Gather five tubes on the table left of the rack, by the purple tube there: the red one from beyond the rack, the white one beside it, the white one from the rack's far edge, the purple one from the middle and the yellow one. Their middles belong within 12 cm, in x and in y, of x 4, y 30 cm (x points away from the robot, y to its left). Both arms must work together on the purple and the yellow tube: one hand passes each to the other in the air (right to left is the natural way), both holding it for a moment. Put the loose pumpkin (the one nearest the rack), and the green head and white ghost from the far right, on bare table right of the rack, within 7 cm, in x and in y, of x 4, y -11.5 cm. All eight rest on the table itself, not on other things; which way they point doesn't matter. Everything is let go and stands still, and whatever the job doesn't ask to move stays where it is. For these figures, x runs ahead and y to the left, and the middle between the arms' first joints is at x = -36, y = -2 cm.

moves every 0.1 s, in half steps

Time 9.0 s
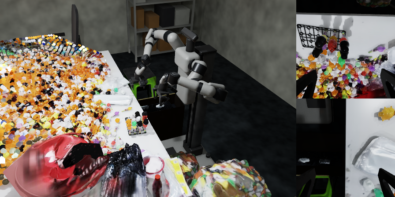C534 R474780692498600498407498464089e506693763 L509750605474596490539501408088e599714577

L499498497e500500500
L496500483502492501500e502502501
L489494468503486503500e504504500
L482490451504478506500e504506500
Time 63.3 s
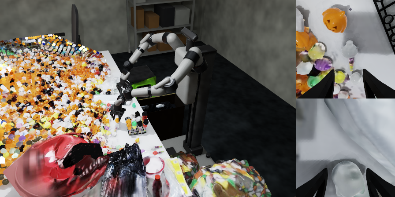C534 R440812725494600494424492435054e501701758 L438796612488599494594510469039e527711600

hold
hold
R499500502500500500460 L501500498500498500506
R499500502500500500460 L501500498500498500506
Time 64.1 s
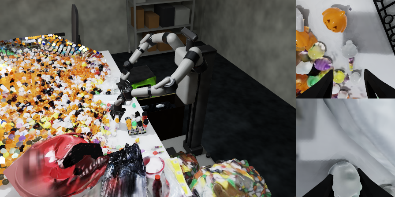C534 R439812725494600494424492435029e501701758 L438796612488599494595510469042e527711600

L499526502500498500500
L499546504500494500500
L498542506502494501500
L494530504
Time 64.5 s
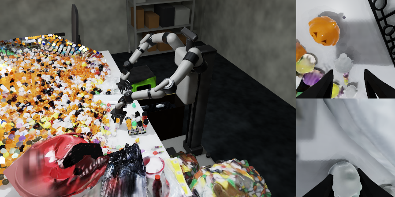C534 R439812725494600494424492435029e500701758 L440804613491599493595507471042e526716602

L489522500
L489520502
L492520505
L492518505
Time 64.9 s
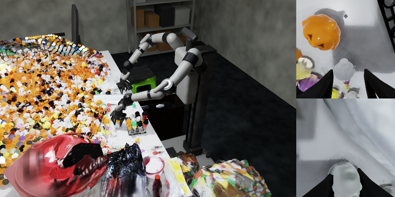C534 R439812725494600494424492435029e500701758 L439808612490599492596508472042e525718604

L490512503
L492508504
L492508504
L492508504
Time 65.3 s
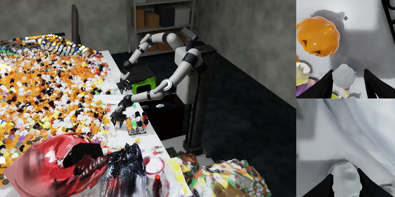C534 R439812725494600494424492435029e500701758 L439810613490599492596508472042e525719605

L492508504
L492504504
L490500503
L491498501
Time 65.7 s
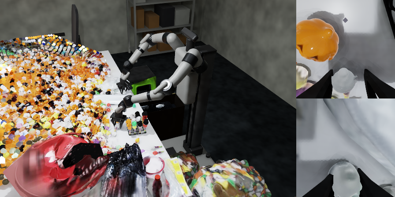C534 R439812725494600494424492435029e500701758 L439812613490599492596508472042e524720606

L491496501
L493496502
L493496502
L495498502
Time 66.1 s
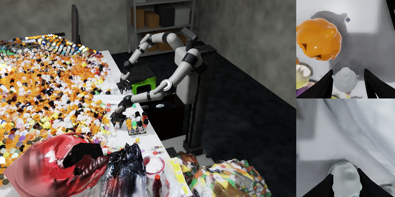C534 R439812725494600494424492435029e500701758 L438811613489599493596509472042e524720606

hold
hold
hold
hold
L500500500500498500460
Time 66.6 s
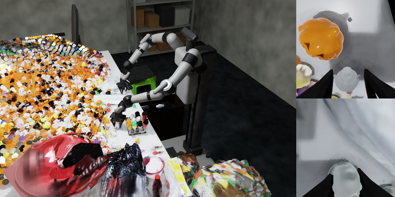C534 R439812725494600494424492435029e500701758 L438811613488599493596509472042e524720606

L500500500500498500460
L500500500500500500471
L500500500501500498475
L500500500500498500475
